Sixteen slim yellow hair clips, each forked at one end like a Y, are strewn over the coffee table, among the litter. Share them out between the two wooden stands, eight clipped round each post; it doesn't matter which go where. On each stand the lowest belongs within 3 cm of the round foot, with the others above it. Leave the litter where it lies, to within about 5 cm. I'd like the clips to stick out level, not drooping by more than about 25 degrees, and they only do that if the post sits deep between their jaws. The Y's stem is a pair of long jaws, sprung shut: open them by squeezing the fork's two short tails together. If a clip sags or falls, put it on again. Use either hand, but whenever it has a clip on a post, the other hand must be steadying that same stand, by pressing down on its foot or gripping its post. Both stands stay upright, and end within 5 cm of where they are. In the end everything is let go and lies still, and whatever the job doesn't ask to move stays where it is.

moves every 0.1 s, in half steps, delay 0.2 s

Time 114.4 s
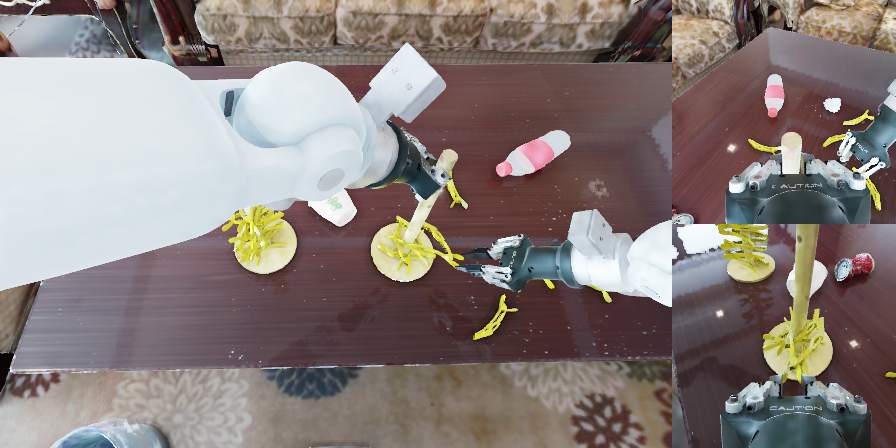C564 R555653307444577529547501589023e628549215 L539605322561570537551500414022e421518252

R455498527
R468500522
R476500516
R491500511500500500528
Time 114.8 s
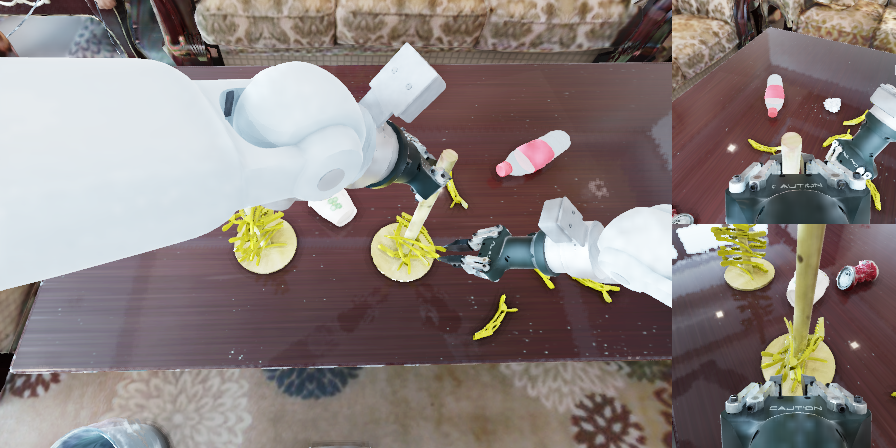C564 R546653312443577529546501589023e626550220 L539605322561570537551500414022e421518252

R498500506500500500528
R513490498500500500521
R523484491500500500507
R567492484501504498500
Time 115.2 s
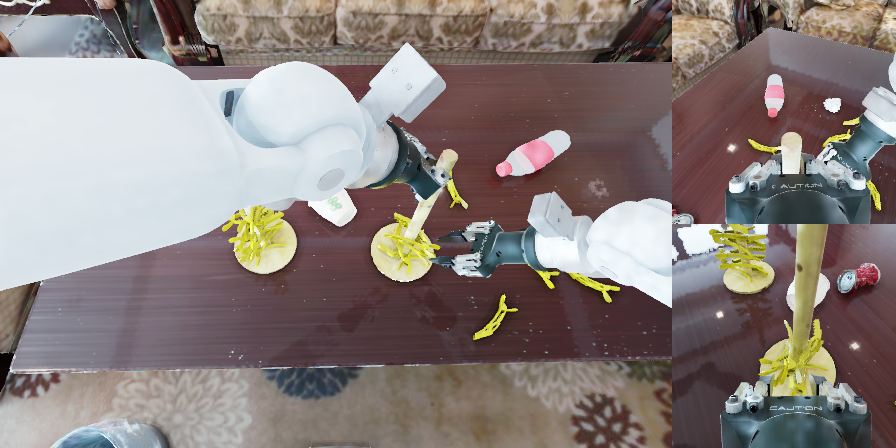C564 R545653313443577529546501589046e625551221 L539605322561570537551500414022e421518252

R599506474
R627526472500506500500e530510441
R636536480500506500500e523518449
R642542485500506500500
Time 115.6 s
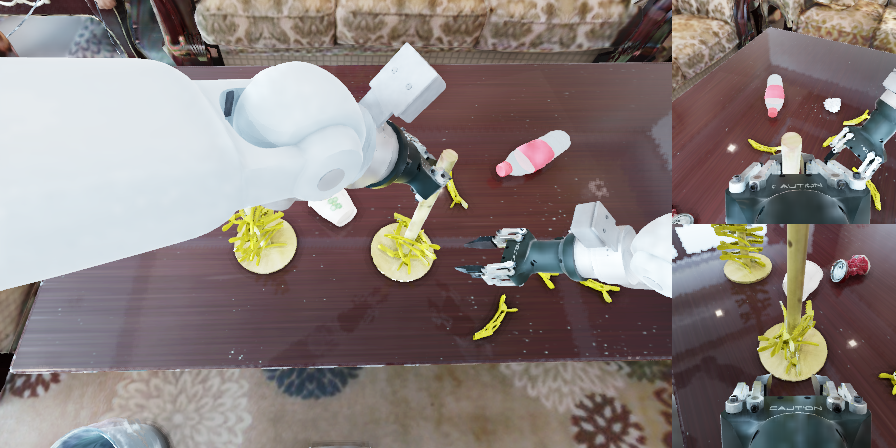C564 R560652308443577530547500588050e629549213 L539605322561570537551500414022e421518252

R644538492500506500500
R647538492500506500500
R651540493501506498500
R643540494500506497500
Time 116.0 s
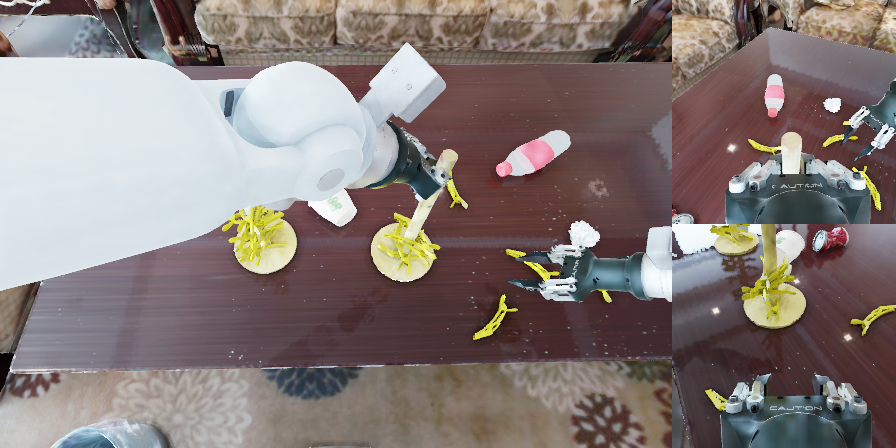C564 R587659305443576531548501588050e632553207 L539605322561570537551500414022e421518252

R630536496500506497500e488542514
R588530502e487540515
R553528503
R516514506
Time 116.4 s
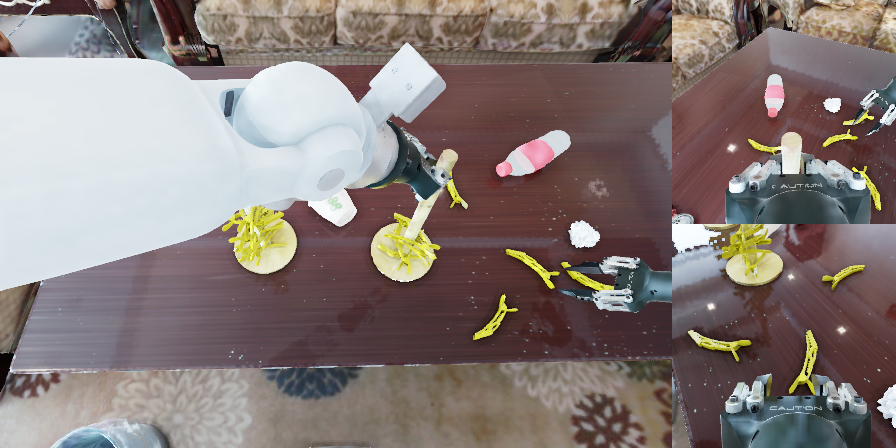C564 R613666303444577532551500586050e630558208 L539605322561570537551500414022e421518252

R503504505
R502498504
R499498504
R499498504
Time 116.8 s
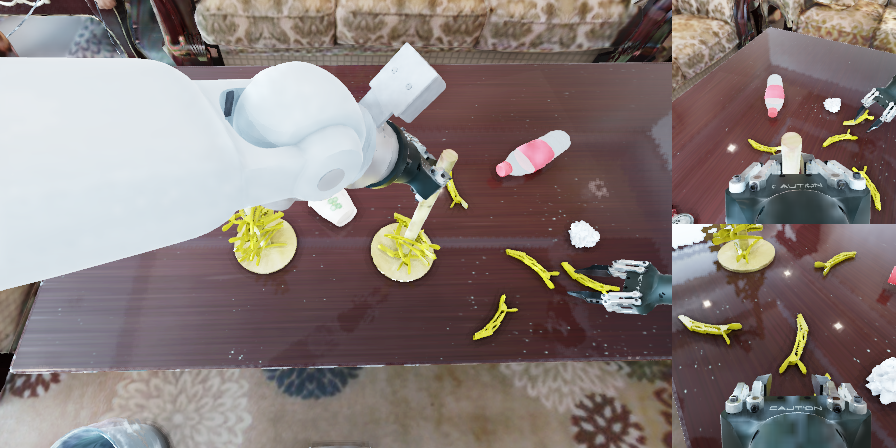C564 R617669303445577533551500586050e629561210 L539605322561570537551500414022e421518252

R497498503
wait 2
R491510508
R484522513
R478530513500502500500
R484528513
R489522506
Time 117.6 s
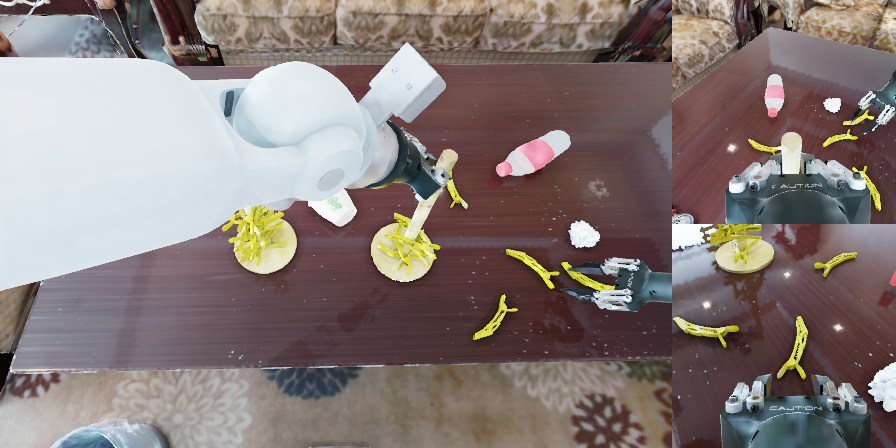C564 R614672305445576534552500586050e628563212 L539605322561570537551500414022e421518252

R493516505
R499508502498502499463
R502502501498502499463
R497488500500500500474
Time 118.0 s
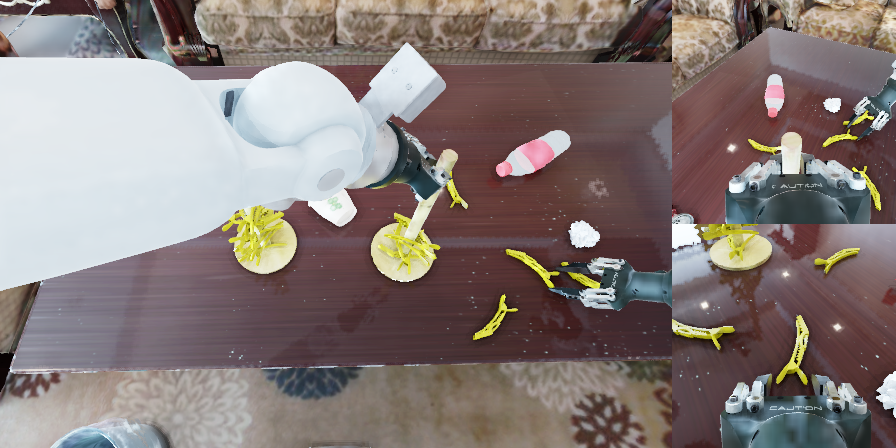C564 R612676307445577534553500585040e626564214 L539605322561570537551500414022e421518252

R493476499500500500491
R469452500500498503491
R445434500503494505491
R415422501506490508490
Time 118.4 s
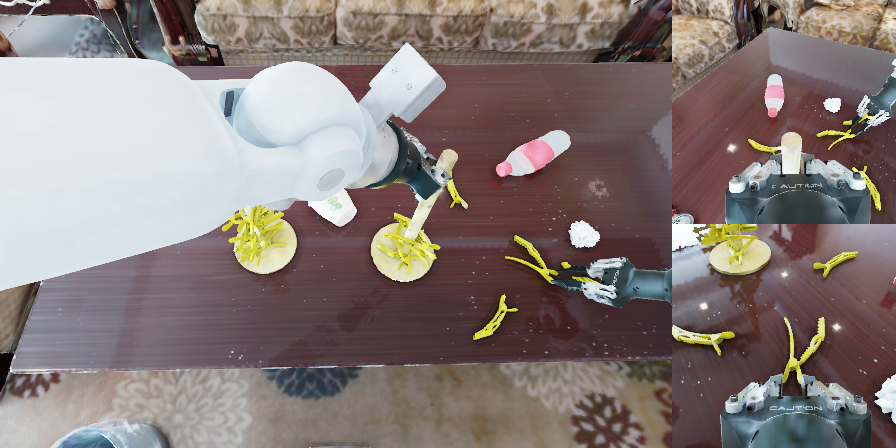C564 R611672307445577534553501585023e628562212 L539605322561570537551500414022e421518252

R398420499506490508490
R387422500505488507490
R382426499503484505490e507492482
R378438501502482501490e501500498
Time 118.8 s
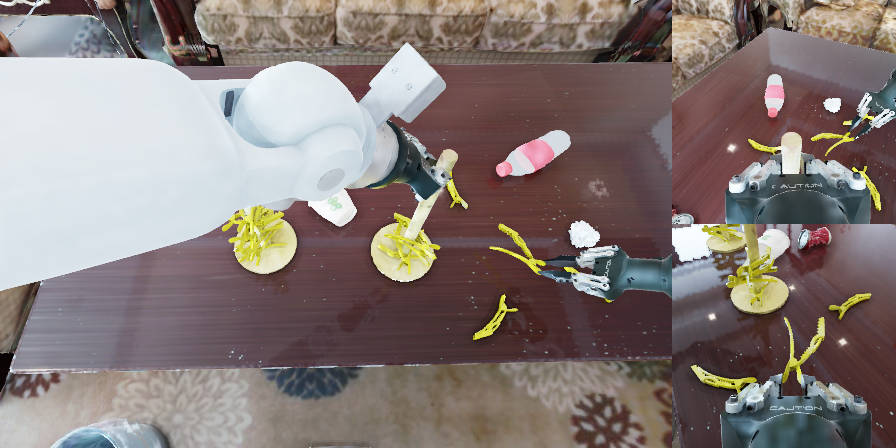C564 R592656307439573532547500588023e632555207 L539605322561570537551500414022e421518252

R377450502498484499490
R384474506495486493490
R392488512498486490490
R426500513499490492490
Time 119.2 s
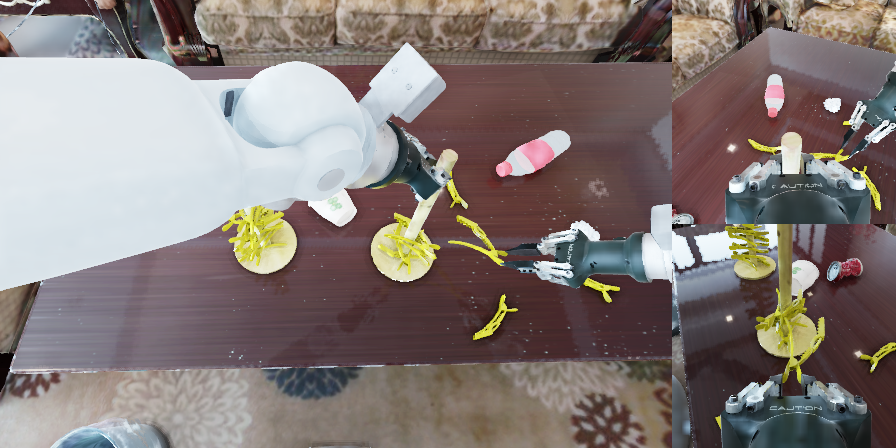C564 R568646308438574525538501592023e631554208 L539605322561570537551500414022e421518252

R455504509498496496490
R488506505e495512506
Re498510499
hold
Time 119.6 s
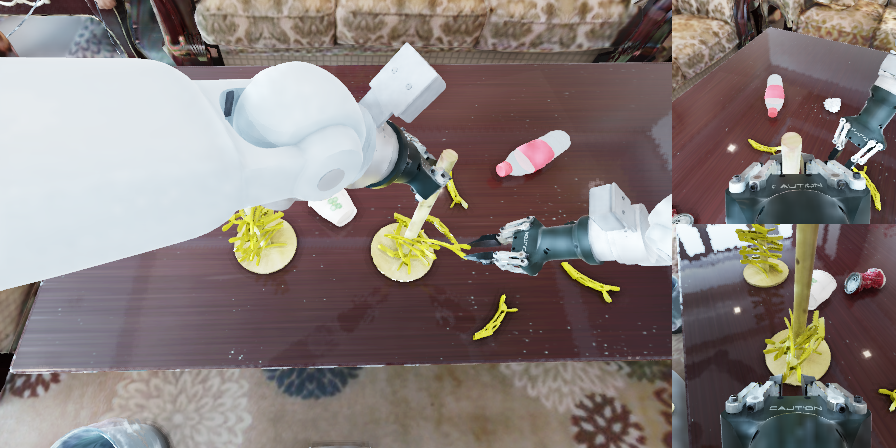C564 R557646310439576522534501594023e628555214 L539605322561570537551500414022e421518252

R504502498
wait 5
R481500507
R462500517
R448498521
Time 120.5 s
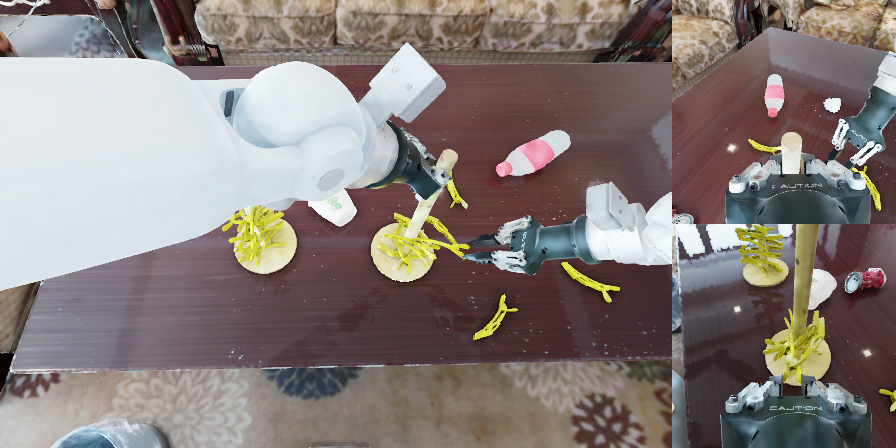C564 R557647310440577522535501594023e628556214 L539605322561570537551500414022e421518252

R450496521
R464496517
R473496513
R487498510500500500529
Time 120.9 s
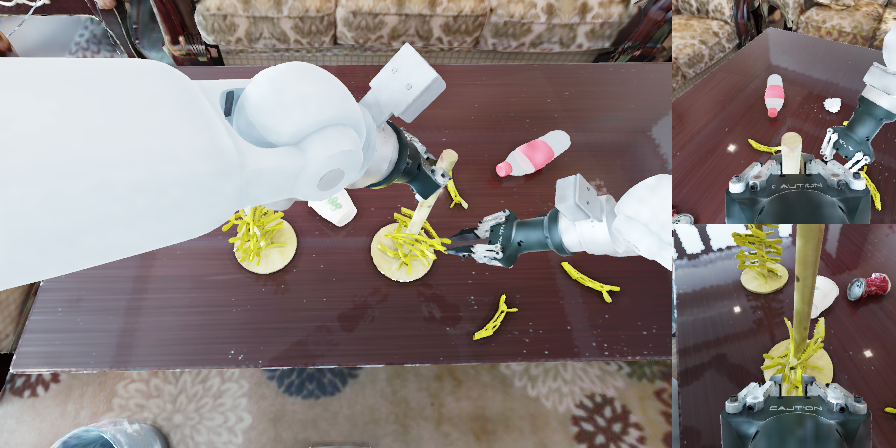C564 R549647313440577521534501594023e625558219 L539605322561570537551500414022e421518252

R492496506502500501529
R506486502502502501521
R514476499500502500506
R540470506501520498500
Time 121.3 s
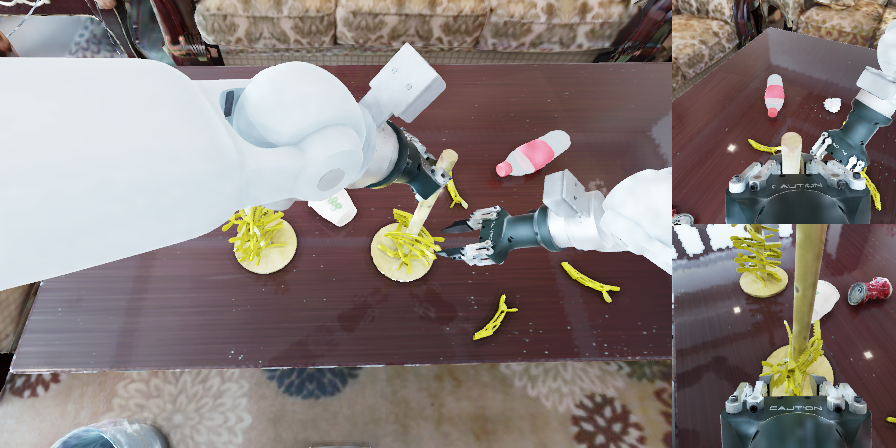C564 R546647314440577521534501594047e625558220 L539605322561570537551500414022e421518252

R556470514501536498500
R560496522498550499500
R549520535498558499500
R535538536497558500500
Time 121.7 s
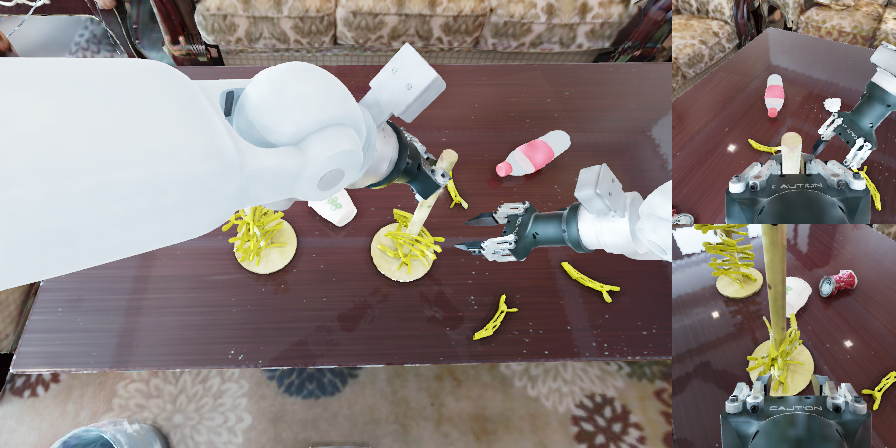C564 R559642319449578536557499582050e628556213 L539605322561570537551500414022e421518252

R530544542497558500500
R522552545500558500500
R512556547502556501500
R508560549500556503500
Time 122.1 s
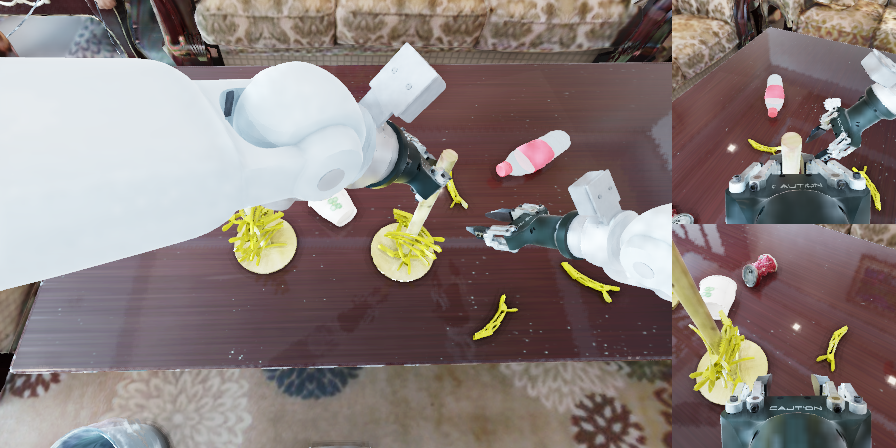C564 R567649327467578553585499553050e628561211 L539605322561570537551500414022e421518252

R508560555502558501500
R505558552502552501500
R504556548502546501500
R507542538502532501500
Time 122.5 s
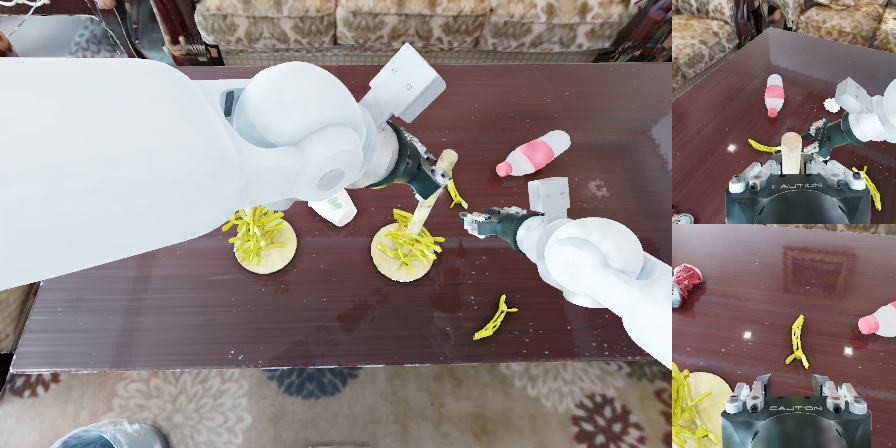C564 R570661338492577563599499514050e621572218 L539605322561570537551500414022e421518252

R502532525502516501500
R508516515500506500500
R502506504
hold
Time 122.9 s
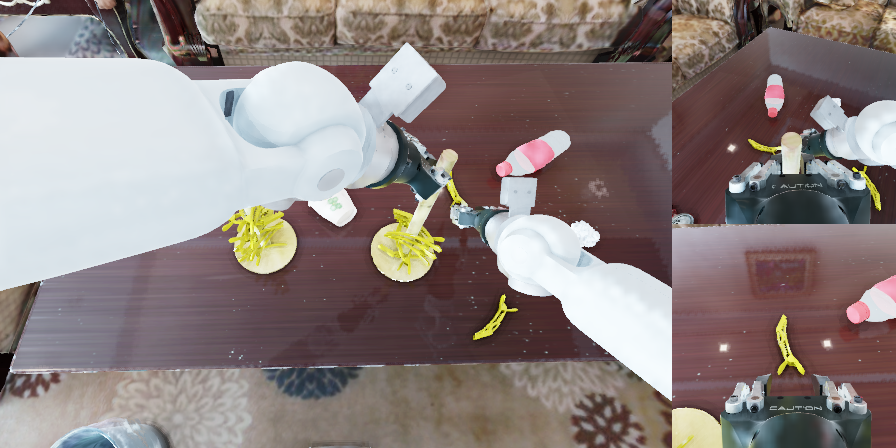C564 R570669345503576564600500495050e613580224 L539605322561570537551500414022e421518252

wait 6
R499512510
R500524518
R503528521
R507526522
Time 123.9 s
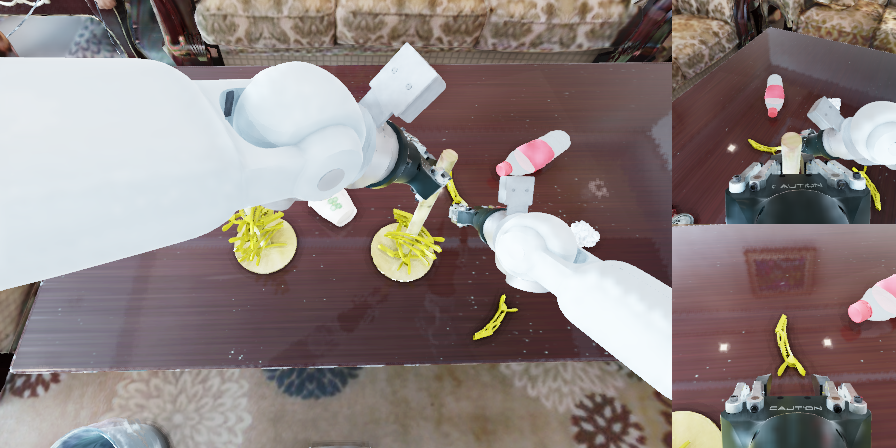C564 R570671347503577564600501495050e611581226 L539605322561570537551500414022e421518252

R506520518
R504514514
R503506508501502498464
R503502503501502498464
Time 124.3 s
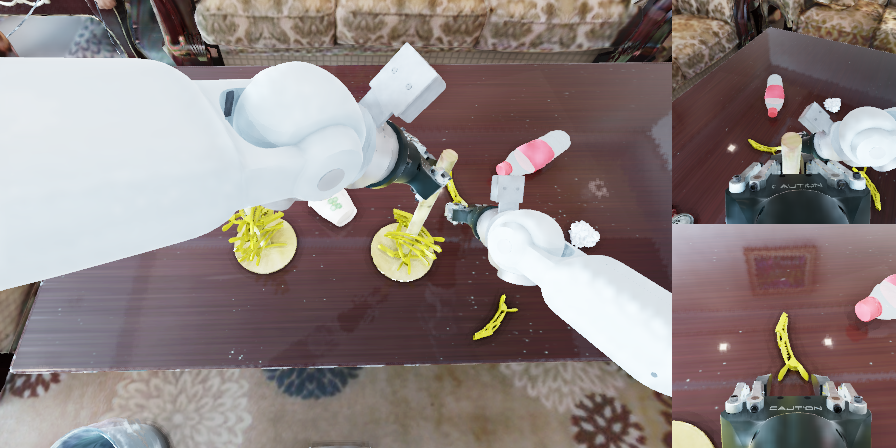C564 R570676350503577564600500494050e608583228 L539605322561570537551500414022e421518252

R503486497500500500474
R501474493500498500491
R503446469503492500491
R504426443504486501491
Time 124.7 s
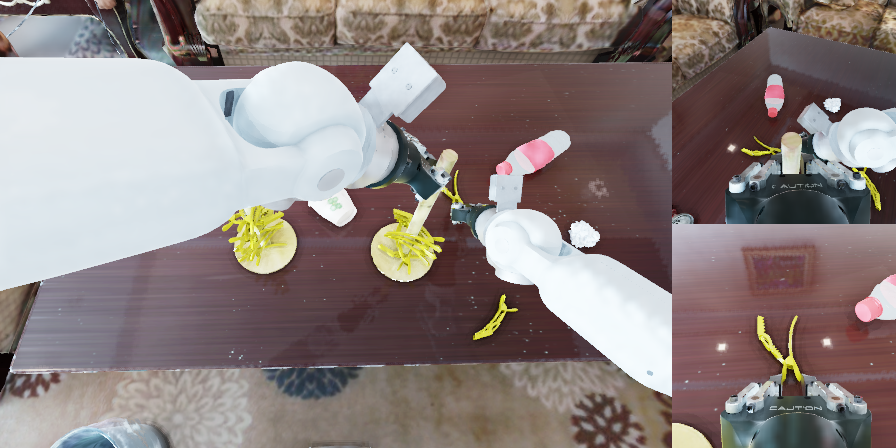C564 R570674349504577564600500494023e611581226 L539605322561570537551500414022e421518252

R504416416504482501490
R495416401504480501490
R487422389504478501490
R485428382504476501490
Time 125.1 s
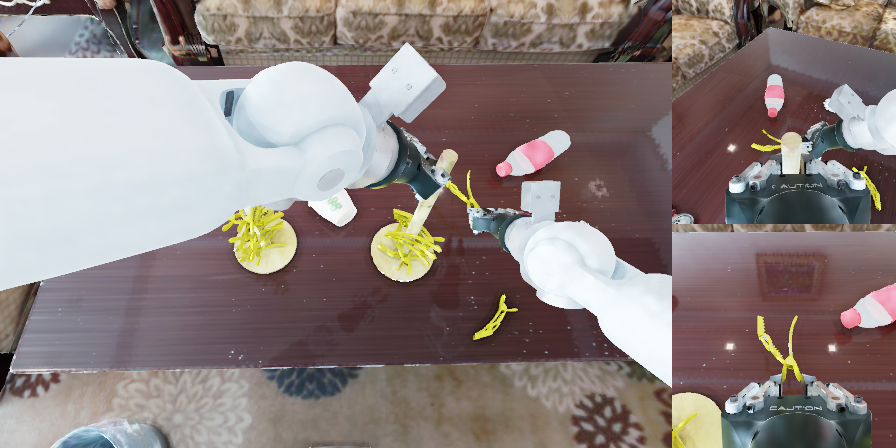C564 R573660337498575566600500503023e621573217 L539605322561570537551500414022e421518252

R477434380504476501490
R472438379502476501490
R447450383497472500490
R434458390497468497490
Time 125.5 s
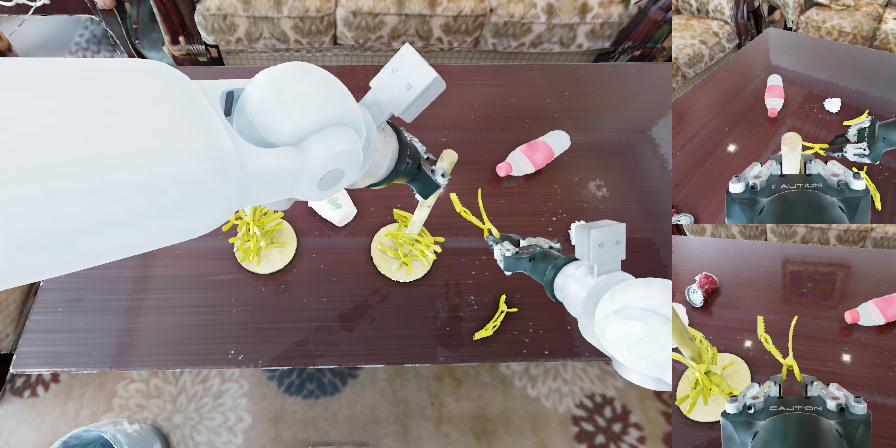C564 R571645314487573567598500519023e633560199 L539605322561570537551500414022e421518252

R410482439496470499490
R407504483493476499490
R427508514496484499490
R467504527e486530535
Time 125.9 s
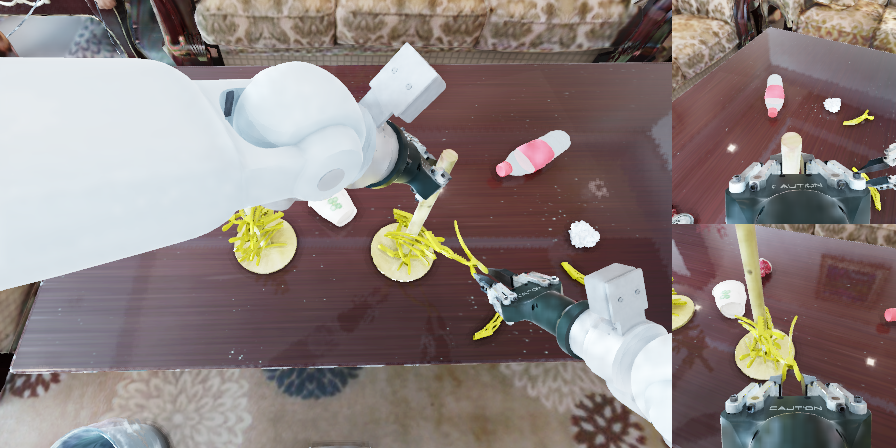C564 R557640297475576560592500538023e636554191 L539605322561570537551500414022e421518252

R493502520e493518515
R499500507
R504502501
R504500501
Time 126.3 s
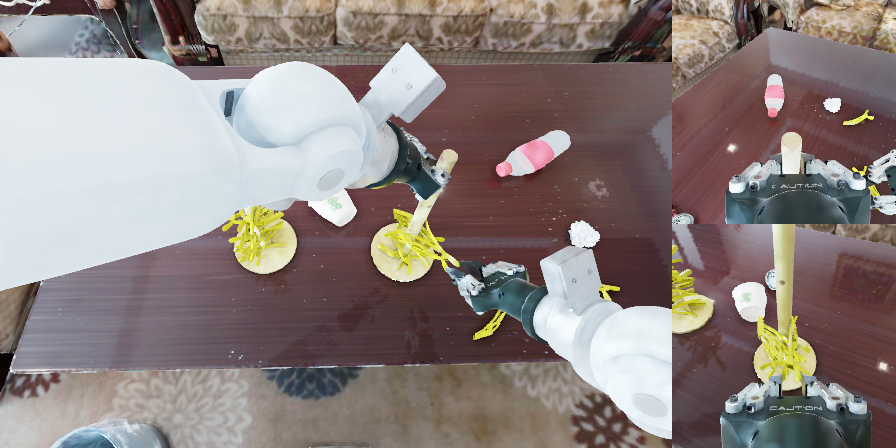C564 R549641300472577558590501543023e634560198 L539605322561570537551500414022e421518252

R504500501
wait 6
R490500518
R483500535
R474498546
R478498544
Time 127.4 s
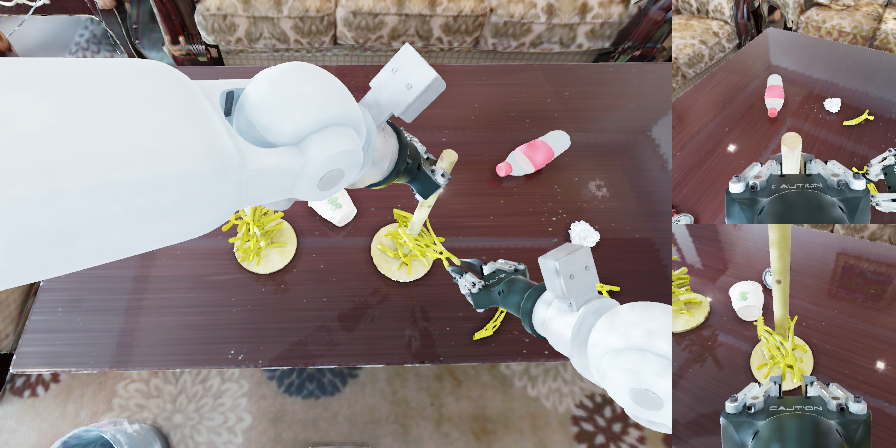C564 R549641303473577558590500543023e633560199 L539605322561570537551500414022e421518252

R481498534
R485496524e491490529
R490498512499500502528e495480522
R495498506500500500528
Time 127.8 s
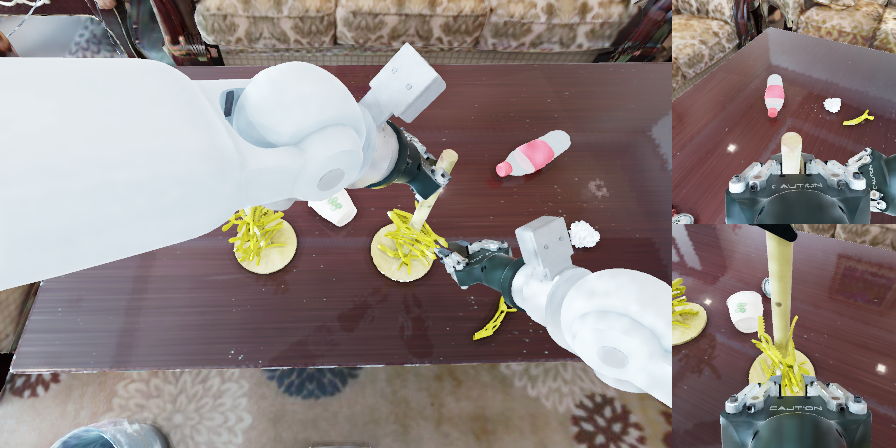C564 R545641310473577558591500542023e630564206 L539605322561570537551500414022e421518252

R501490493500494500521
R503482481499490502506
R522492471495470496500
R531506464492452493500e518454473
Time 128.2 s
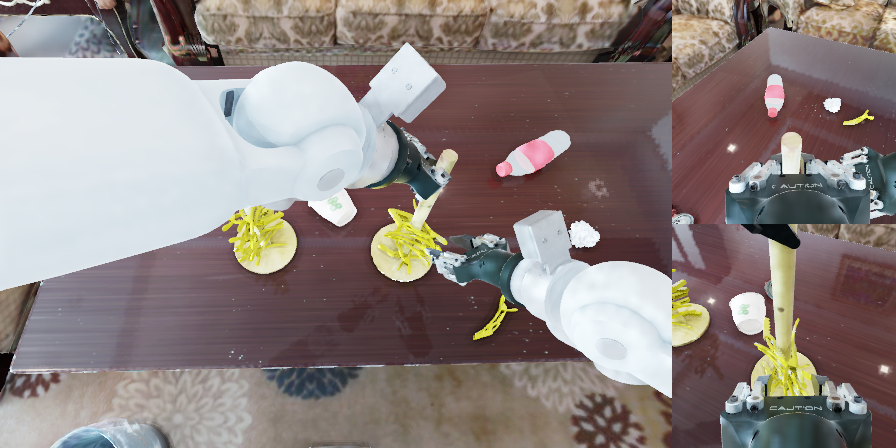C564 R545640310471577557589500545049e630560207 L539605322561570537551500414022e421518252

R559524471491446492500e512456486
R564532478491440492500
R570538483492438488500
R573540489493438486500
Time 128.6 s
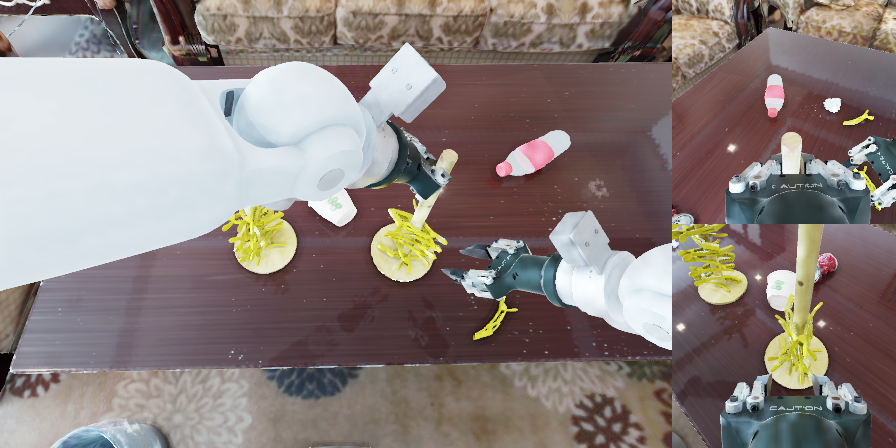C564 R550642302456581539567500575049e633553204 L539605322561570537551500414022e421518252

R569540493495440488500
R574540497495440488500
R576540497496440486500
R577540500500440484500
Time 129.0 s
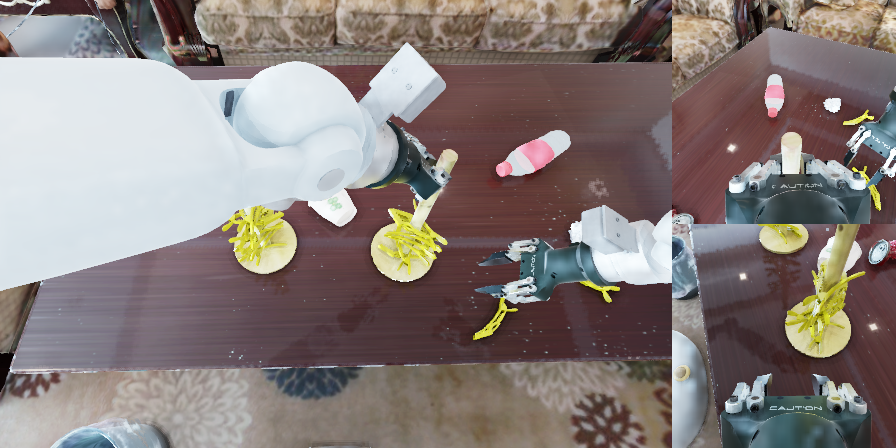C564 R564650298451587512524500597049e630552211 L539605322561570537551500414022e421518252

R575542499502438486500
R572540499502438486500e464522551
R565540498503444487500e466522542
R555540497503448490500
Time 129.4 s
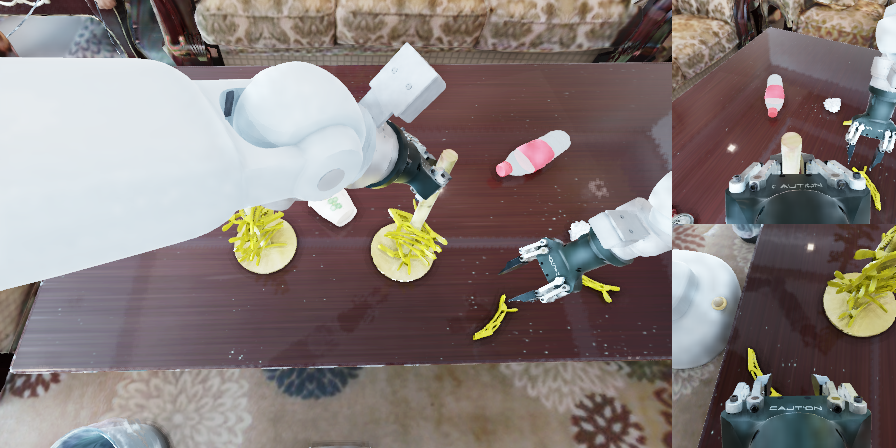C564 R579659296460591490477500597049e623554222 L539605322561570537551500414022e421518252

R536536494501464493500
R515530495501480496500
R505518494501492498500
R498506496
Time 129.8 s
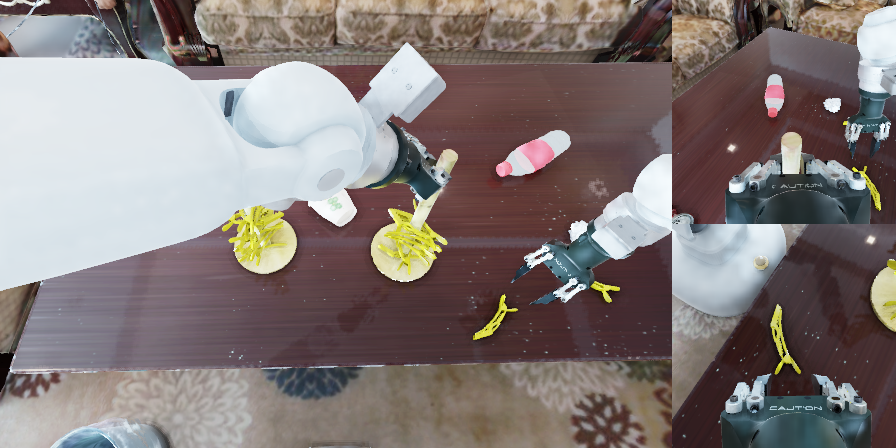C564 R588666296471594481447501585049e618557229 L539605322561570537551500414022e421518252

hold
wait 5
R494514498
R490528494
R488536490
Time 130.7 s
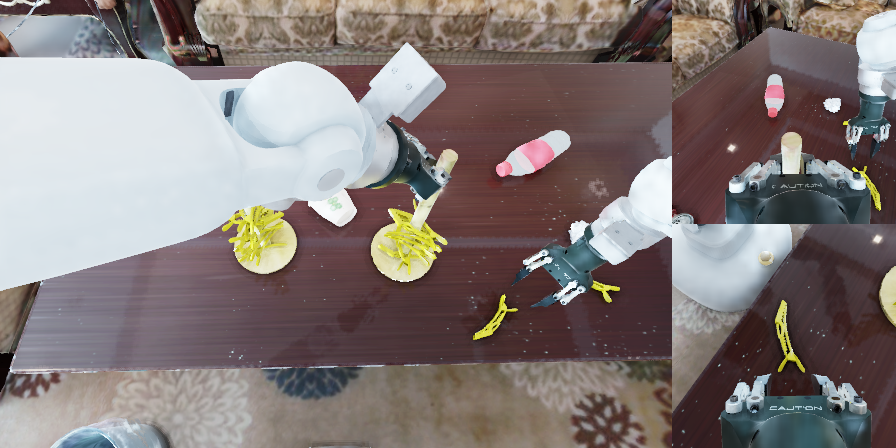C564 R589668295472594481445500584049e618558229 L539605322561570537551500414022e421518252

R492536491
R494526495498502499500
R498520496
R500510500500502500464
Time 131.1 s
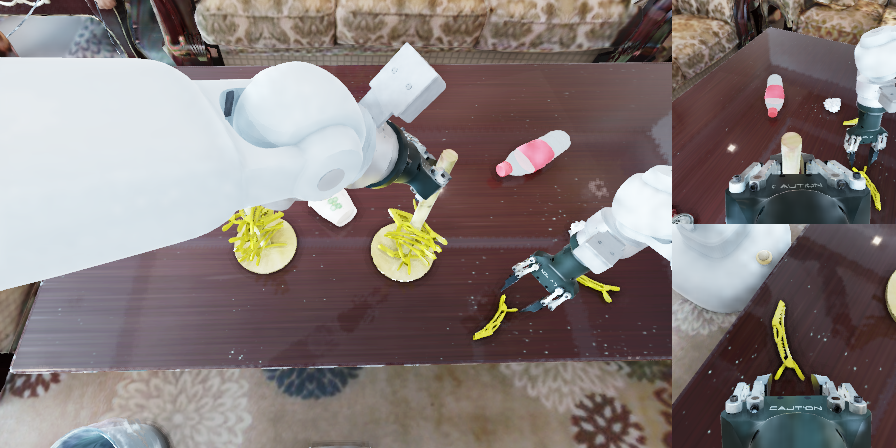C564 R586675294471594481445500584049e617560230 L539605322561570537551500414022e421518252

R501504498500502500464
R503488503500502500474
R505474504500504500491
R502440523499514502491
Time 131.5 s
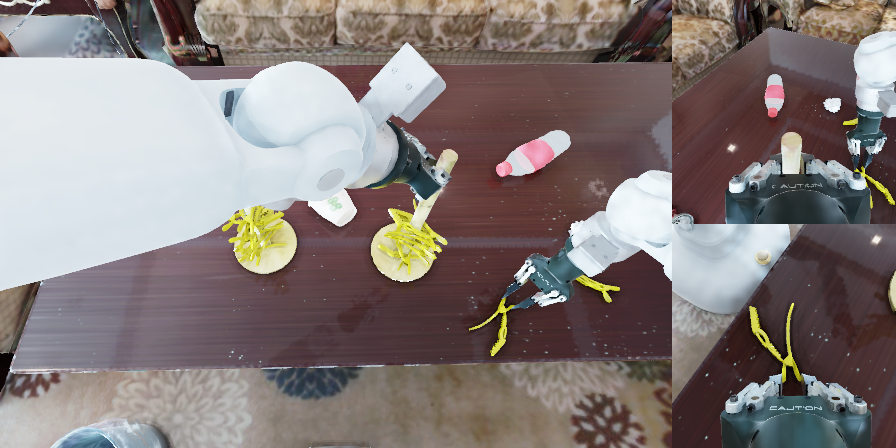C564 R586676293471594481446500584023e617561230 L539605322561570537551500414022e421518252

R497416537498524506491
R491398556499534507490
R495392561498540509490
R481392565499542507490
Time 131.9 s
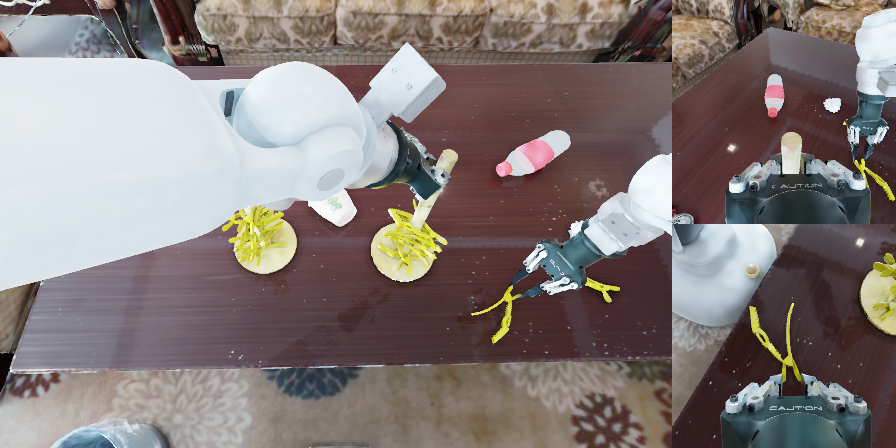C564 R585663298466593483457501590023e618557229 L539605322561570537551500414022e421518252

R473394569502544504490e503456503
R450408568503540500490e497456510
R437422570502538494490
R418456559499528492490
